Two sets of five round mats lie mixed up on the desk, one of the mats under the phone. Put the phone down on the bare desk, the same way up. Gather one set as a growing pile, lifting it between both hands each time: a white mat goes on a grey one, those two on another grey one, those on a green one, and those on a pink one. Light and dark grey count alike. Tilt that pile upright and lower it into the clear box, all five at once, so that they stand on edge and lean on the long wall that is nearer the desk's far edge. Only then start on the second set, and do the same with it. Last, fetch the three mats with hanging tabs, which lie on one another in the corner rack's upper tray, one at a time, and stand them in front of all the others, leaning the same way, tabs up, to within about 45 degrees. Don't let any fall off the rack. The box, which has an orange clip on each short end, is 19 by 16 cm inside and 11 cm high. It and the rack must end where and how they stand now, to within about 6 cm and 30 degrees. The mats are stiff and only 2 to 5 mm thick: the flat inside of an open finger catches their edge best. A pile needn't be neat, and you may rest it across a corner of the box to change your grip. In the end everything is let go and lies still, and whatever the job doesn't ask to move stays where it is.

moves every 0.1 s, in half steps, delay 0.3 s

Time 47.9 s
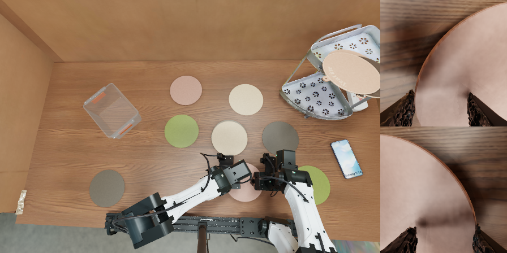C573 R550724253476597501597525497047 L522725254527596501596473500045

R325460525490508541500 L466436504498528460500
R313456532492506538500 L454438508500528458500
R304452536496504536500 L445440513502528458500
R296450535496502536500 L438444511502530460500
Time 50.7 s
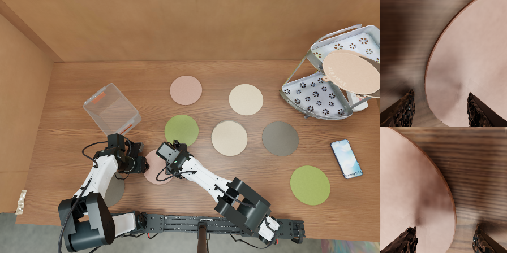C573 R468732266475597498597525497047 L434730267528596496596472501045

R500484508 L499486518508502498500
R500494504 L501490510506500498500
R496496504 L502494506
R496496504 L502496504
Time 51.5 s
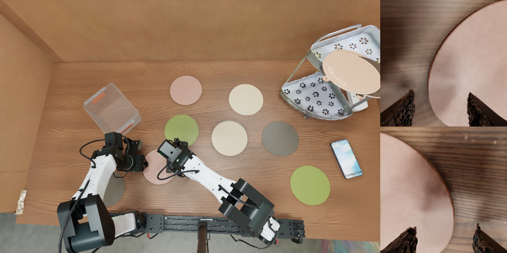C573 R469729268474597499597526497047 L433728270529596499596471499045

hold
hold
hold
R502482502502500502500 L502488508502500500500
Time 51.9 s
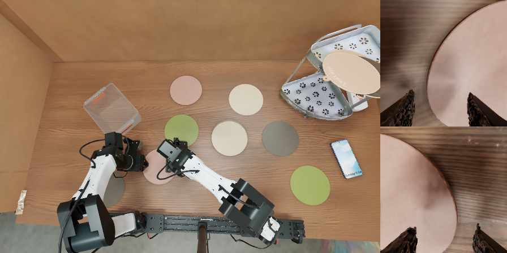C573 R469728269473596500596527498047 L433728270529596499596471499045

R506464504504500504500 L503476518504500502500
R529460515504500506500 L530472531506500502504
R551466525504500506500 L556478537
R575482526 L578484536500498498500
R560504507 L553492523498494498500
R558512501496494496500 L555496525496492496500
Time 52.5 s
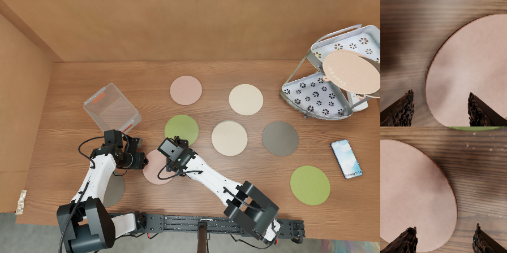C573 R473721273470595504595530497047 L438724274528596502596472495048

R562514503494494496500 L565500525496492498500
R579510510496494498500 L582500532496494496500
R560508507496496498500 L561504521494492498500
R558508503496494500500 L559506521492490498500
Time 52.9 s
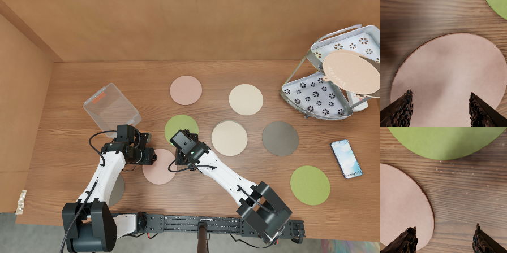C573 R483720277471596504596529496047 L448721279529596504596471494048

R562510505496492500500 L567506523492492498500
R577510510496494500500 L582506530494494498500
R558510503496494498500 L561508521494492498500
R556510501496492500500 L559510521492492500500
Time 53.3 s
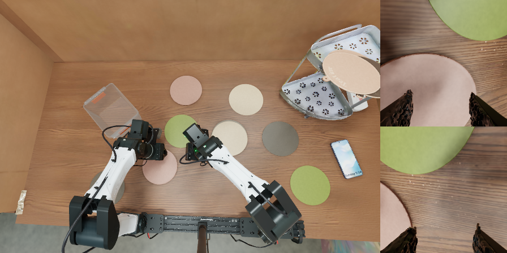C573 R491720281471595504595530496047 L457720282530595504595470494048

R560512503494492500500 L565510523492492500500
R575512508494494500500 L582510528494494500500
R554512503496494500500 L559512519494494500500
R550512505496492502500 L559514519494492502500
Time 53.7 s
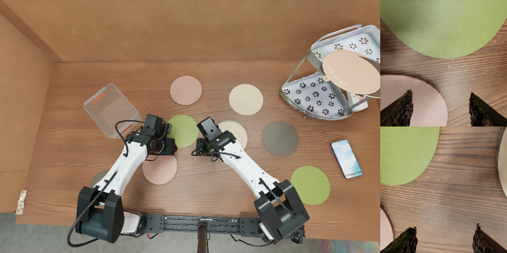C573 R504720286471596505596529495047 L470719287532595503595468494048

R555514513496492502500 L565516523492494502500
R569516524496492502500 L581516526492494502500
R547514518496492502500 L557518515492494504500
R545516518496490502500 L555520513492494504500
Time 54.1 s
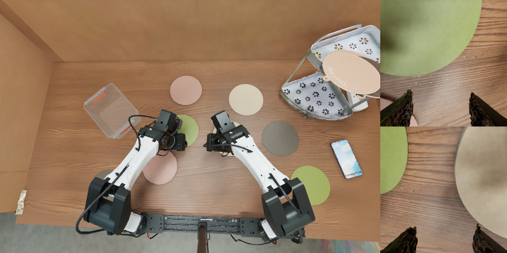C573 R514720291471596505596529495047 L481719292534594503594466495048

R551520519494492502500 L561520517492494506500
R569526522494494502500 L577522524492496506500
R549528516494494502500 L555522513492494506500
R545528514494492502500 L553526515494494506500
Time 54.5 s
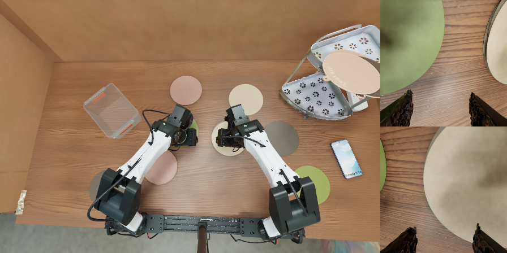C573 R523719295471595506596529496047 L490718295535594503594465495048

R547528516494490502500 L555526519494494506500
R555528519494492504500 L563528523496496506500
R549528518494494504500 L555532515494496508500
R535530512494492504504 L543534512496494508500
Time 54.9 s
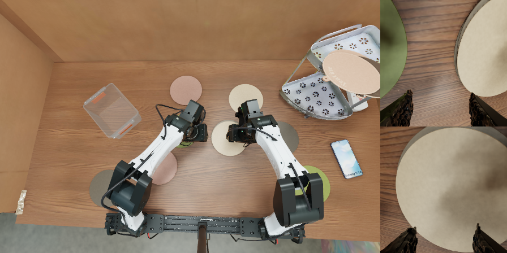C573 R533720299471596506596529496047 L501718299536593502593464496048

R522534507494492504500 L533538510496494508500
R516536503492494504500 L526538509496496508500
R512534501492496504500 L522538507496496508500
R506530500492496504500 L516536503496496508500
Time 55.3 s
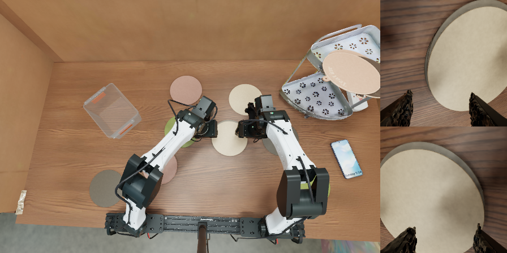C573 R542721303471596507596529498050 L511719303537593501593463496048

R500530494492496504500 L506538496497496510500
R495532486490498505500 L499540490495498510500
R495534480488498505500 L495542488495498510500
R495538476486498505500 L493546484493498512500
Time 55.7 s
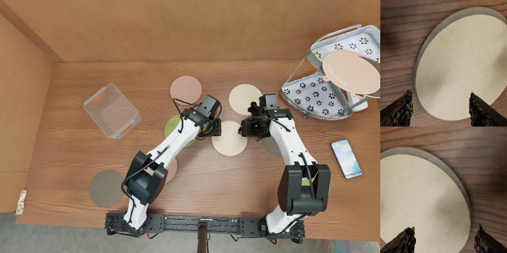C573 R545722304471596507596529499050 L513720304537593501593463497048

R495538476486500505500 L493546484493498512500
R493536476486500505500 L493546484493498510500
R493536476486500505500 L493544484495498510500
R493536476486500505500 L493544484495498510500
